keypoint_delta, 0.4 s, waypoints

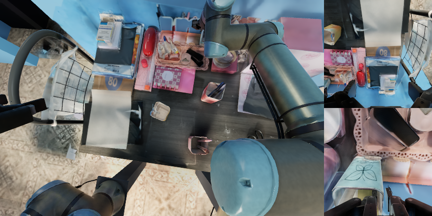R 169 587 494, 7 90 43, -100 3 9, 17. L -311 250 59, 7 87 49, -99 0 13, 88. Camera 688, -7 98 16, 100 7 0

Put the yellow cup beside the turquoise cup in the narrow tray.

R499479488495499504504499503
